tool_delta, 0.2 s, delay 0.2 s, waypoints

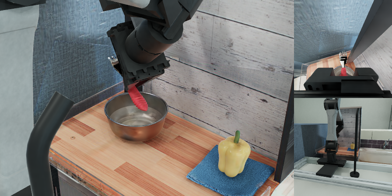R -27 400 712, -36 65 67, 87 -3 50, 16. Camera 487, 0 51 86, 100 0 0

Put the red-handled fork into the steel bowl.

R470490519504499503484
